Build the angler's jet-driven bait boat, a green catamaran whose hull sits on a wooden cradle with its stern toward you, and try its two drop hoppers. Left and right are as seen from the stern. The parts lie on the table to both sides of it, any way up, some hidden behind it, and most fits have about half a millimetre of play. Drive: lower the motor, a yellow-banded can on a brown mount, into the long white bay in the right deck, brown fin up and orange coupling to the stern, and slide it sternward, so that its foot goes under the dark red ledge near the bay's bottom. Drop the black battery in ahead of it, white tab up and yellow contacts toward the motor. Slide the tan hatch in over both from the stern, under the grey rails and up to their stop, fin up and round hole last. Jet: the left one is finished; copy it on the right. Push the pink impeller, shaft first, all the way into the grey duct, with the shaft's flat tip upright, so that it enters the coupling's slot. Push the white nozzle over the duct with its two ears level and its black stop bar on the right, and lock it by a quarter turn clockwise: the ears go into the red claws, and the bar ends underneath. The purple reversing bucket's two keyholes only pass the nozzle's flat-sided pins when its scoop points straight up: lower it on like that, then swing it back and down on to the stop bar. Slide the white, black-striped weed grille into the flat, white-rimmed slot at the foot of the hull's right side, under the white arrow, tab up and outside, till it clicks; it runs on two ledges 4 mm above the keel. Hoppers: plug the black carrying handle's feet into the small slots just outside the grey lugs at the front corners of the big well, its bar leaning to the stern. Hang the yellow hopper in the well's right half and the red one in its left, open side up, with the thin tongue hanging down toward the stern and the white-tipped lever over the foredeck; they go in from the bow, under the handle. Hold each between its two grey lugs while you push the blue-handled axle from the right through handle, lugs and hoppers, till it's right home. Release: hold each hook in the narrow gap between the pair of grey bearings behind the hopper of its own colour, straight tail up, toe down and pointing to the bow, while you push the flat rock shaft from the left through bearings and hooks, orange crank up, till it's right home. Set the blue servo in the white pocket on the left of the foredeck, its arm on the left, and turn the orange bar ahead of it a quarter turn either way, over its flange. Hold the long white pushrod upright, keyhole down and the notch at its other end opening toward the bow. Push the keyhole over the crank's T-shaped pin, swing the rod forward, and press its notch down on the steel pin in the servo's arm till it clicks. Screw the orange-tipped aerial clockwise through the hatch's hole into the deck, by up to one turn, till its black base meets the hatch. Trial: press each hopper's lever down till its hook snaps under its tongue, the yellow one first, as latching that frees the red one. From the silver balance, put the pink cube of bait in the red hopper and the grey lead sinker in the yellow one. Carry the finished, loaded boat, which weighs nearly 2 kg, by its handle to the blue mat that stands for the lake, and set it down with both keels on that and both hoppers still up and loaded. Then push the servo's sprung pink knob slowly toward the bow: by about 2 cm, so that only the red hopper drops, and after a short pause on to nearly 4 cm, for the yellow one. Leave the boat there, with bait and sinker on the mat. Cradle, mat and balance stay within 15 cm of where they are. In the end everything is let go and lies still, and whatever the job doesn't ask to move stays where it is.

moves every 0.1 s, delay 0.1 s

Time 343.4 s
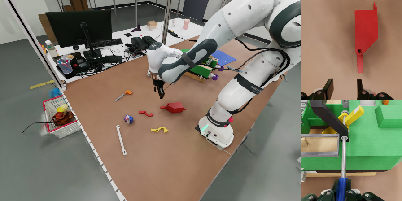C547 R645647562461575446419499558014e759538540 L526657401522597506518502402040e601521357

L503510491
L502509492499500499500
L501508493
L501508493
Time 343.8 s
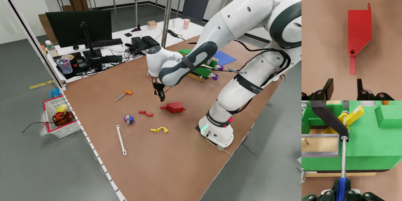C547 R645647562461575446419499558014e759538540 L526659397524597506520501402040e600521357

L500508493499500500500
L500508492
L500506494
L500505497
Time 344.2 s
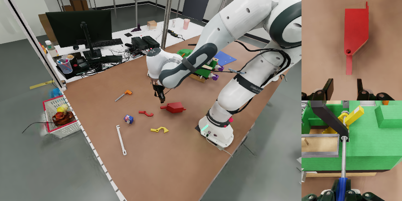C547 R645647562461575446419499558014e759538540 L526660395524597506522501402040e600521357

L500503499
L500503500
L500503500
L500503500
L500502501
L500502501
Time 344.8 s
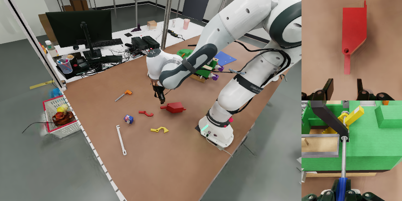C547 R645647562461575446419499558014e759538540 L526661394524597506521501402040e600521357

hold
hold
L501500502
L501499502
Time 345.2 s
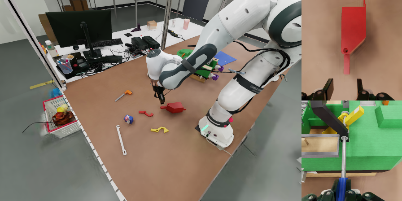C547 R645647562461575446419499558014e759538540 L526662394524597505520500402040e599521357

hold
hold
hold
hold
R500500500500500500515 L502513501
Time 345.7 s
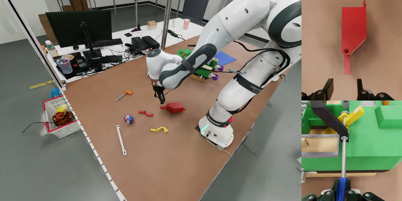C547 R645647562461574446419499558014e759538540 L527662394524597505520500402040e599521358

R500500500500500500515 L505526502
R504493505500500500516 L508537503
R507487510500500500515 L509541504500501499500
R510485512500500500505 L507535503
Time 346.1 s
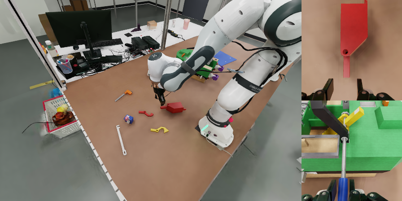C547 R645646562460574446419499558027e759537540 L528667395523597505520500402040e597521360

R513484515 L504529503
R514486516 L502522503
R514488515 L502517503
R513490514 L502514503
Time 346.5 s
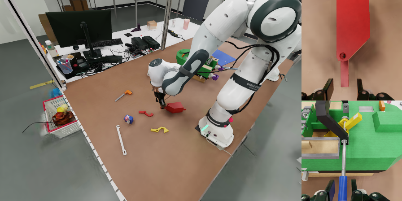C547 R647641564460574446419498558030e762536541 L530675395523597503519499402040e591523366

R511493512 L502511503
R509497509 L502511503
R507500507 L503511504
R506502506 L503512504
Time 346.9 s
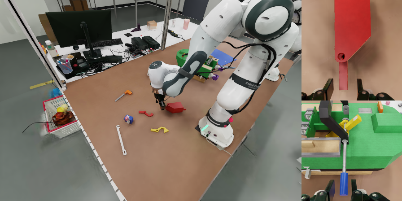C547 R648638566459574446419498558030e764534541 L530679395524597503518499402040e589523369

R505503506 L504512504
R505503506 L503510503
R504502506 L502507503
R503502504 L501504503
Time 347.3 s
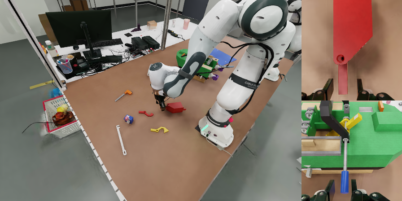C547 R649638567460574446419499558030e764534542 L531681395524597503518499402040e588524371

R501501502 L501503504
L501502504
L501502503
L500502501
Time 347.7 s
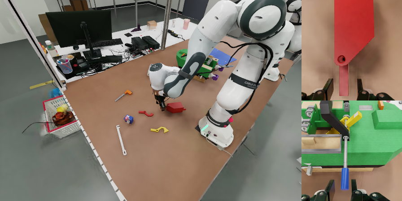C547 R650638568460574446419499558030e764534542 L531682396524597504519500402040e587524372

hold
hold
hold
hold
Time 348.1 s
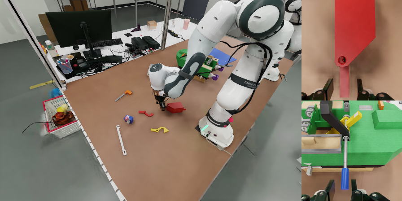C547 R650638568460574446419499558030e764534542 L531682396524597505519500402040e587524373

hold
R499489498497507498540 L499499500500500500460
R499477497494514495540 L499499500500500500460
R500466493491519494540 L499485500500500500462
R502459490491522494536 L499470500500500500472
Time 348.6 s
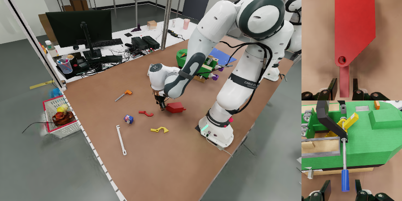C547 R650636567459574446423504564047e766533542 L531682396524597505519500402023e587524372

R506458488490524494526 L498459516501499498482
R508459486490524494516 L499451531501497495486
R509465485491522495506 L503453540501497494486
R509469486491520496500 L507458543500497494486
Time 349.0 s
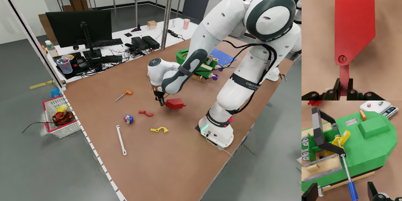C547 R649625565454572448438516577079e773529541 L529676399524597506518502402014e590523369

R509474488492518496500 L511465542499498494490
R509476489492517496500 L515469541499497493490
R508477489492517497500 L518470541499497493490
R507476489492516497500 L519470541499496493490
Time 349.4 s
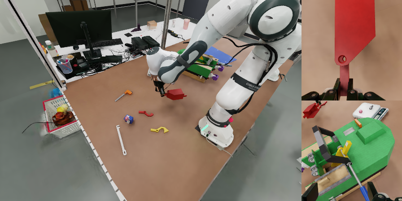C547 R650615560447569450456528585078e783525540 L530665414529595508519503402014e594522367

R507476488492516497500 L520469541499496493490
R506476487492516497500 L522469540500496493490
R506476487492516497500 L522469540500496493490
R506476486492516497500 L524470539499497493490
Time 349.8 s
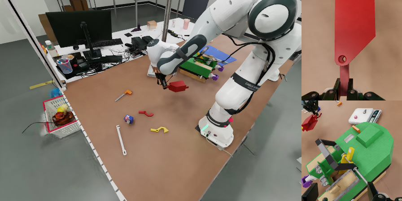C547 R651608557443567452470537588078e790523541 L535658427533594510520503402014e595522369

R506477486491516497500 L525470538499497493490
R505477487491516498500 L525470538499497494490
R505484491494511499500 L519477526498497495490
R505485491494511499500 L519477525498497495490
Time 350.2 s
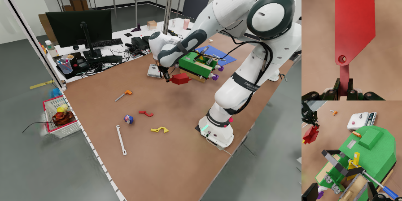C547 R652601552439565455485547587078e797522541 L541652439538592512521504402014e596522370

R504484491493512498500 L521476526498496494490
R504482489492514497500 L524473532499496494490
R503480488491515497500 L527472535498496494490
R504479487490515498500 L528471536498497494490
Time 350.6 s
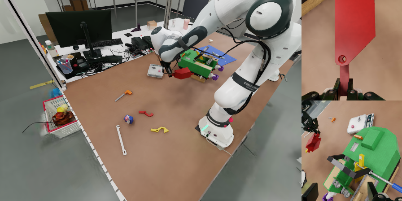C547 R652596549436563456496554584078e801521542 L546646448541590513522504403014e597522371

R504480487490515498500 L528471536498497494490
R504486492493511499500 L520478524497497495490
R504487492493511499500 L520479523497497495490
R503487492492512499500 L521479525497497494490
